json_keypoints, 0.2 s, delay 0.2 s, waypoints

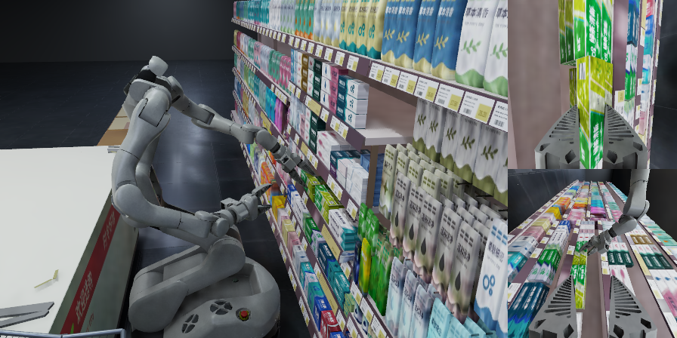R 278 -71 674, 73 69 0, 0 0 100, 85. L 538 219 613, 71 -2 -71, -71 2 -71, 59. Camera -47 -1754 1419, 14 93 -34, 99 -15 0
{"right": {"points": [190.5, -152.8, 674.7, 277.8, -70.7, 622.1, 277.9, -70.4, 726.8]}, "left": {"points": [453.1, 220.8, 697.5, 510.3, 219.4, 584.9, 565.9, 218.1, 640.8]}}

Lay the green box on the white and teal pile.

{"right": {"points": [191.4, -153.4, 675.1, 278.7, -71.3, 622.3, 278.7, -70.9, 727.4]}, "left": {"points": [446.2, 221.4, 703.6, 505.8, 219.9, 593.2, 557.0, 218.1, 644.9]}}
